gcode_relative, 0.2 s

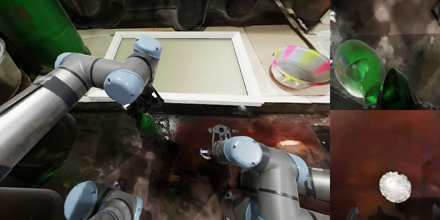R 214 -176 104, 18 1 -98, 0 -100 -1, 88. L 334 170 244, -17 31 -94, -68 65 34, 34. Camera 74 0 754, 49 7 -87, 7 -100 -4

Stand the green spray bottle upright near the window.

T1 G91 G1 X0.2 Y-0.4 Z0.3
T2 G91 G1 X0.0 Y0.0 Z0.0 A0.0 B0.0 C0.0 S0.3
